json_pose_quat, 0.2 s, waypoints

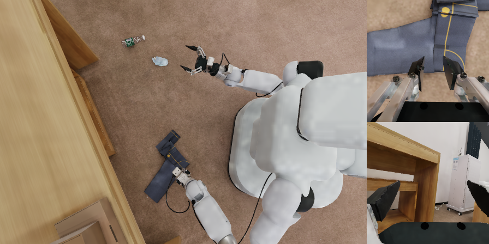R 457 -315 503, 91 -4 42, -9 -99 10, 98. L 384 235 102, 35 -21 -91, -55 -84 -2, 31. Camera 363 163 1441, 3 -17 -98, -98 -19 0
{"right": {"position": [0.457, -0.315, 0.503], "rotation": [0.063, 0.538, 0.018, 0.840], "gripper": 0.098}, "left": {"position": [0.384, 0.235, 0.102], "rotation": [0.051, 0.937, -0.282, 0.202], "gripper": 0.031}}

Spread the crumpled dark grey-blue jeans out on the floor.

{"left": {"position": [0.387, 0.230, 0.097], "rotation": [0.051, 0.937, -0.283, 0.200], "gripper": 0.032}}
